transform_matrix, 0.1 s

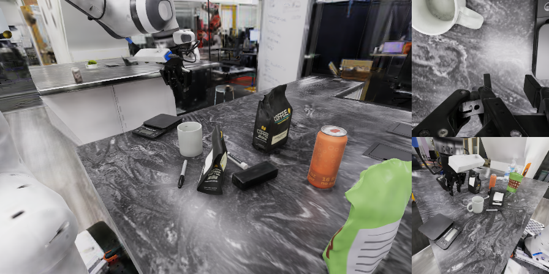R 538 213 172, 17 -1 -99, -4 100 -2, 43. Camera 27 -371 386, 66 60 -46, 66 -75 -3
matrix: -0.985 -0.041 0.168 0.538 -0.044 0.999 -0.012 0.213 -0.167 -0.019 -0.986 0.172; gripper: 0.043

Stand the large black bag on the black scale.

matrix: -0.989 -0.042 0.139 0.545 -0.041 0.999 0.008 0.184 -0.139 0.003 -0.990 0.190; gripper: 0.052
